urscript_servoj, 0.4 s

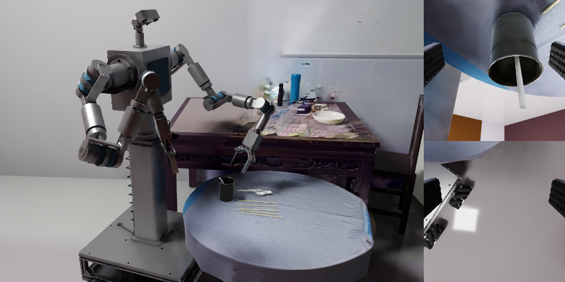R joints 142 -50 -95 -116 66 141 0, 348 -398 351, 22 4 -97, 58 -81 10, 93. L joints -129 -95 119 -53 -45 99 -80, 440 147 135, -36 -39 -85, 78 -63 -4, 91. Camera 949 -1612 960, -32 88 -34, 94 34 0
servoj([2.4751, -0.8802, -1.6518, -2.0286, 1.1479, 2.4627, -0.0011]) # right
rq_move(2) # right
servoj([-2.2579, -1.6645, 2.0821, -0.9230, -0.7910, 1.7199, -1.4040]) # left
rq_move(6) # left

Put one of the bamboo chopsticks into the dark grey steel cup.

servoj([-2.1471, -1.7427, 2.3655, -1.0405, -0.3983, 1.6250, -1.3868]) # left
rq_move(0) # left
